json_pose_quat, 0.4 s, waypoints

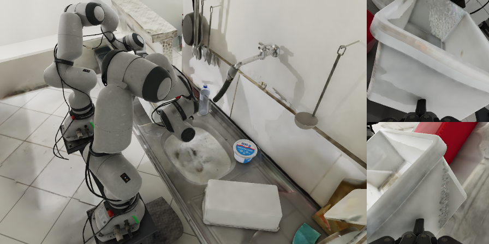R 380 67 106, 11 88 -47, 49 -46 -74, 0. L 402 397 114, -31 -84 -44, -73 -8 68, 0. Camera -22 -827 1052, 35 61 -71, 86 -51 -1
{"right": {"position": [0.380, 0.067, 0.106], "rotation": [0.485, -0.836, -0.190, -0.176], "gripper": 0.000}, "left": {"position": [0.402, 0.397, 0.114], "rotation": [0.520, 0.730, -0.433, 0.095], "gripper": 0.000}}

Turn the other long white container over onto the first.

{"right": {"position": [0.367, -0.035, 0.186], "rotation": [0.508, -0.860, 0.056, -0.003]}, "left": {"position": [0.398, 0.228, 0.168], "rotation": [0.557, 0.800, -0.212, -0.074]}}
